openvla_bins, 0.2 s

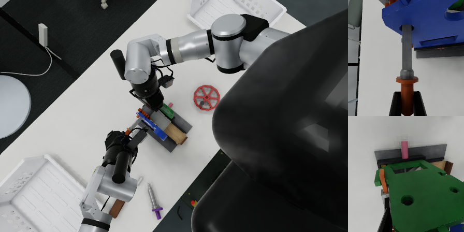R -89 -41 802, 8 47 88, 74 57 -37, 44. L -192 81 780, -8 -45 89, 66 64 38, 16. Camera 932, 0 -19 -98

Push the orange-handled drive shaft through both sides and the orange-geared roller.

128 127 128 128 128 128 0 128 128 128 128 128 128 0
